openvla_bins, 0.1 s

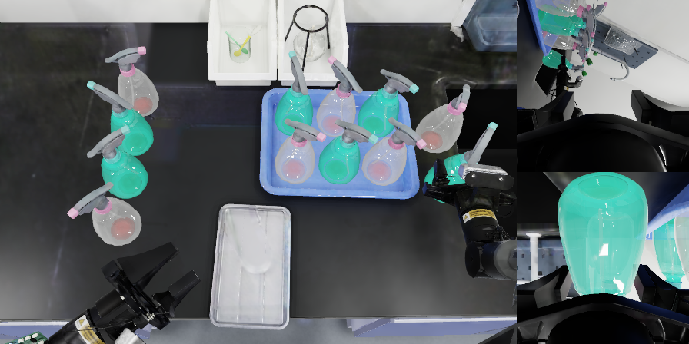R 403 -5 851, 12 -68 73, -99 -12 6, 67. L -114 138 618, 79 -56 24, -27 -67 -69, 65. Camera 860, 1 -44 -90

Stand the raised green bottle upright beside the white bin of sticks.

121 129 115 132 132 119 78 135 130 125 142 125 141 189
